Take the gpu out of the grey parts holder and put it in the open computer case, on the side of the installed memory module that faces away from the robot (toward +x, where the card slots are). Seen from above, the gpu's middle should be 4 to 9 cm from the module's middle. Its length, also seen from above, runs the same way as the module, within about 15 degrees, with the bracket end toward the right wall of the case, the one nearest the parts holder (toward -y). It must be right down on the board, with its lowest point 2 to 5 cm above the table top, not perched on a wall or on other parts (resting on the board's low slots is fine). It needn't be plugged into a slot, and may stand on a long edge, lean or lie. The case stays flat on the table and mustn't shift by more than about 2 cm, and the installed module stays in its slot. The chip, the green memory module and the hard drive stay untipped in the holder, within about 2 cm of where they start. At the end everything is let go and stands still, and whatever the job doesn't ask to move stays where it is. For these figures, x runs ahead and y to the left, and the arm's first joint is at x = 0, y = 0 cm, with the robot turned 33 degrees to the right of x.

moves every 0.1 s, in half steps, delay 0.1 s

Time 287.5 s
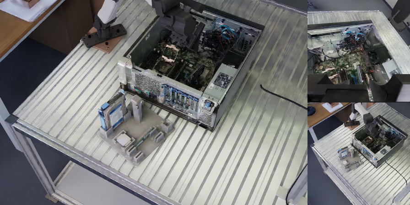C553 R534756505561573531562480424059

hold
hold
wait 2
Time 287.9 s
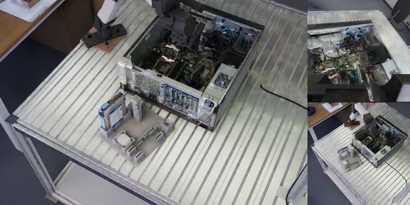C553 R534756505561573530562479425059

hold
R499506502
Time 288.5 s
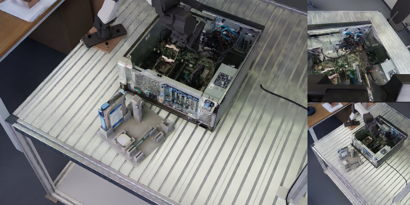C553 R535755505562573530562478425059

R499508502
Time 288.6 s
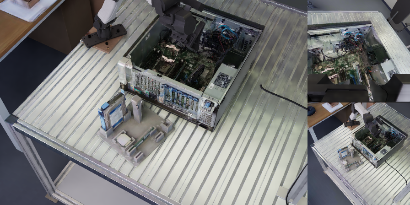C553 R535755505562573530562478425059

done
